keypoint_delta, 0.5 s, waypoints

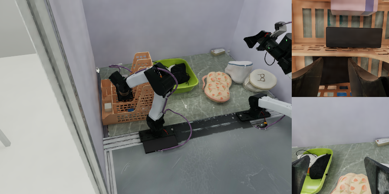R 574 509 1023, -33 -19 93, 90 23 37, 90. L -134 870 936, -9 77 64, 98 -4 19, 41. Camera 923, 0 67 74, 100 1 0

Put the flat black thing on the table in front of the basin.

R500500500 L493503498534499512450498492
